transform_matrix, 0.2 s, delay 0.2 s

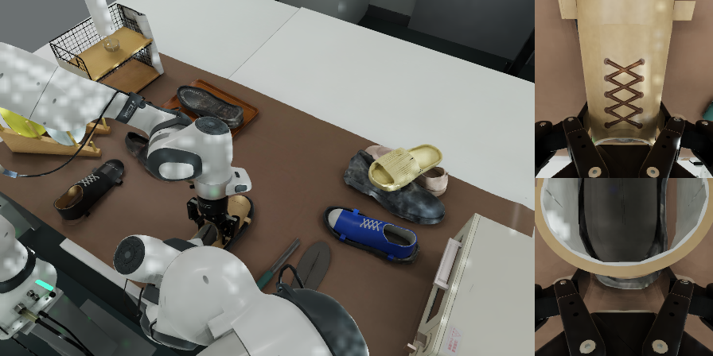R 244 -9 17, 37 2 -93, 5 -100 0, 68. L 331 -5 67, -23 -6 -97, 7 -100 4, 71. Camera -6 -375 965, 51 31 -80, 52 -85 1
right matrix: 0.926 0.054 0.373 0.244 0.051 -0.999 0.020 -0.009 0.373 0.001 -0.928 0.017; gripper: 0.068
left matrix: 0.969 0.073 -0.235 0.331 0.062 -0.997 -0.055 -0.005 -0.238 0.039 -0.971 0.067; gripper: 0.071

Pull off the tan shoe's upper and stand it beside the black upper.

right matrix: 0.926 0.055 0.374 0.244 0.051 -0.998 0.020 -0.009 0.374 0.001 -0.927 0.017; gripper: 0.030
left matrix: 0.975 0.059 -0.214 0.328 0.057 -0.998 -0.016 0.041 -0.215 0.004 -0.977 0.116; gripper: 0.031
